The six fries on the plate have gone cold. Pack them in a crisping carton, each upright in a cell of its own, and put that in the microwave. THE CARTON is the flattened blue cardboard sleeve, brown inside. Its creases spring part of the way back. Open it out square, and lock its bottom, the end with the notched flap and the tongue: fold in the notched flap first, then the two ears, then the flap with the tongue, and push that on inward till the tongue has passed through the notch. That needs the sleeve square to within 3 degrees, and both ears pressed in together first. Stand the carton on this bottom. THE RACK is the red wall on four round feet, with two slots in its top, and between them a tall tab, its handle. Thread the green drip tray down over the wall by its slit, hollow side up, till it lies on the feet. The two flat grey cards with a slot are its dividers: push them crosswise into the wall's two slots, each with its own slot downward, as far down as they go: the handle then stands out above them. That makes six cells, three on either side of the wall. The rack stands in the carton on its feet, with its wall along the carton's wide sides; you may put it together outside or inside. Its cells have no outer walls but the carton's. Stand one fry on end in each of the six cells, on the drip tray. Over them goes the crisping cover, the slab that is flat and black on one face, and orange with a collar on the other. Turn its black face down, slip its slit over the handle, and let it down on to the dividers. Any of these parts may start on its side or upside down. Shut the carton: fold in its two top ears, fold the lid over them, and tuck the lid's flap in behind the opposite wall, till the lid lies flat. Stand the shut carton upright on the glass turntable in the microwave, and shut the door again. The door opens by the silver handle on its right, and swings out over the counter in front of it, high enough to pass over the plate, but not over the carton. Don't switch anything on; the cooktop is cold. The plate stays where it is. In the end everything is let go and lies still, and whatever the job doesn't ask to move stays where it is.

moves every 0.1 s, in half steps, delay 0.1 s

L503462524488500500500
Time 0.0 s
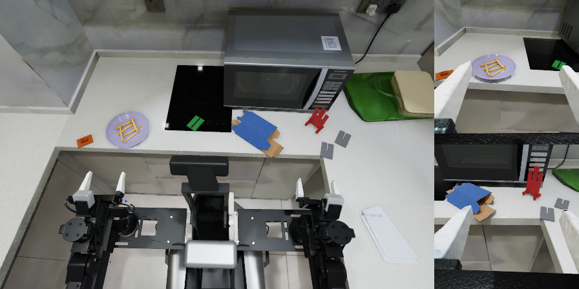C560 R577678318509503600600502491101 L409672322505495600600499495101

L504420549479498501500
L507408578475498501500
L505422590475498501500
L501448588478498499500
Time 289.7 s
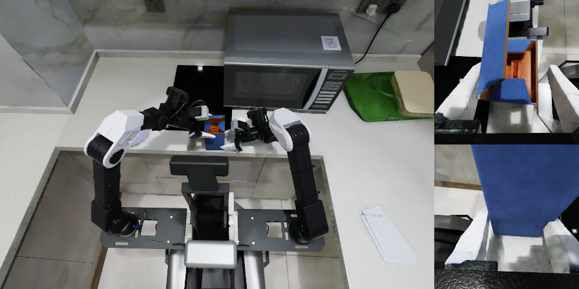C560 R500715377406534500500499600061 L493686374581557512502519402073

R502502503 L506500475509504499481
R502500503 L507502480504504500490
R502500503 L505506481
L503504486
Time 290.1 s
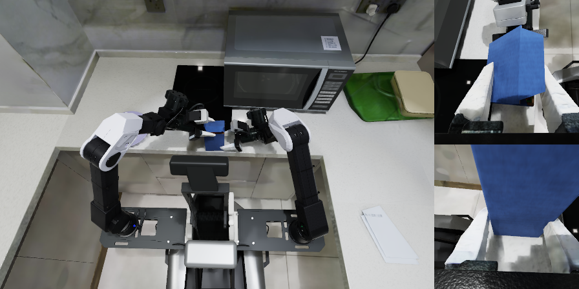C560 R500715377406534500500500600061 L493685373582555516502525403050

L503502489
L503502489
L503504489
L504504491
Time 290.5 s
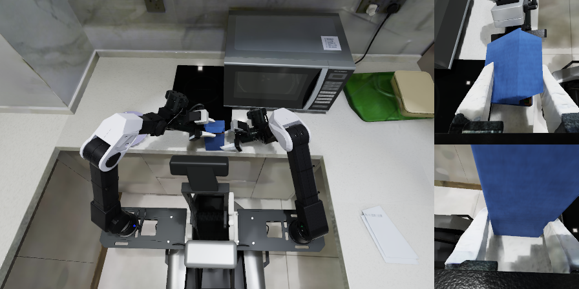C560 R500715377406534500500500600061 L493685372582555515501525403049

L501502495
hold
hold
hold
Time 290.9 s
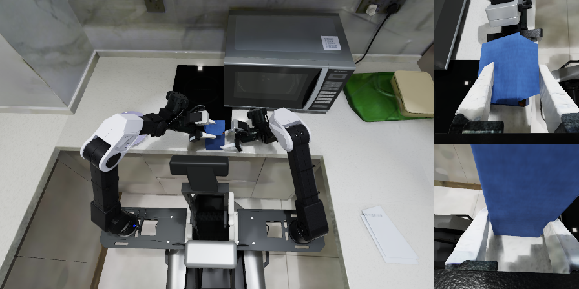C560 R500715377406534500500500600061 L493686371582556514500524403049

L500500504
L500500507503500501500
L500498512
L499496514
L500498516504498500500
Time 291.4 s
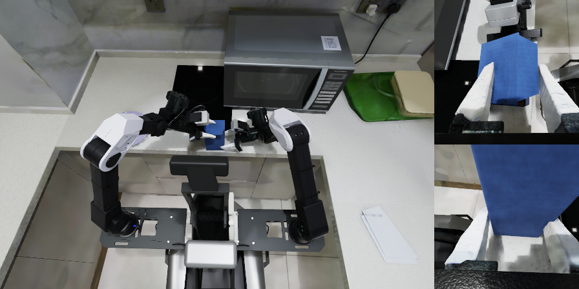C560 R500715377406535501500500600061 L493686371582556514500524403049

L499498517
L498498520
L499496522
L497498523504498500500
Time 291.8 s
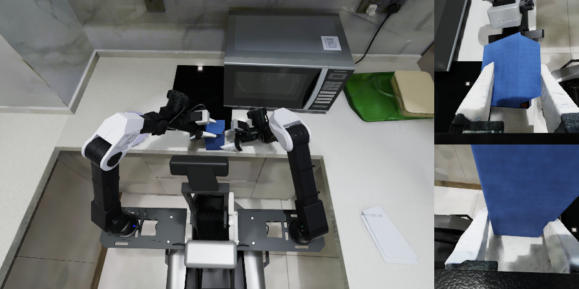C560 R500715377406535501501499600061 L494686372582556514499525403049

L496498521507498500500
L496496521506496499500
L498496520504496500500
L497496518
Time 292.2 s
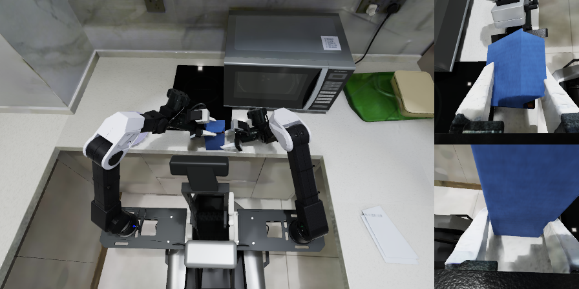C560 R500715377406535501501499600061 L494686373582556514499526403049

L498496515
L497496514
L497496514
L497496514
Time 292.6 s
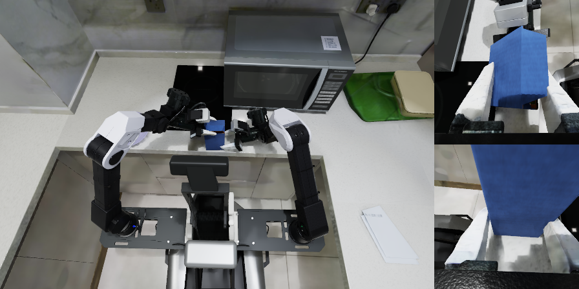C560 R500715377406534501500500600061 L494686374582556515499526404049

L498496508
L500496504
L499498503
hold
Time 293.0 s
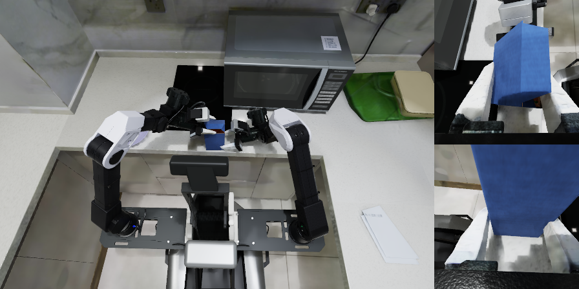C560 R500715377406534501500500600061 L493685376581556516500527404049

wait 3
L501500490493500500515
L500498484486500499515
L501498483486502499508
L502498485486502499500
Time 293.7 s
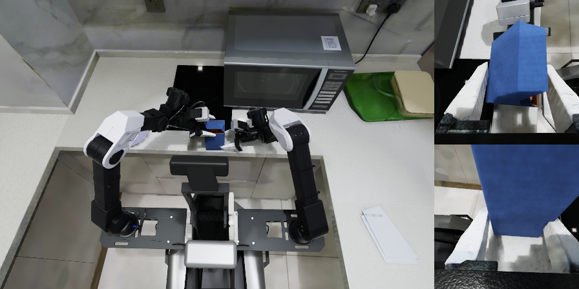C560 R500715377406534501500500600061 L493686374581556513500523403063

L502498485486500499500
L501498490493500500500
L499500487493500500491
L500502484490500499491
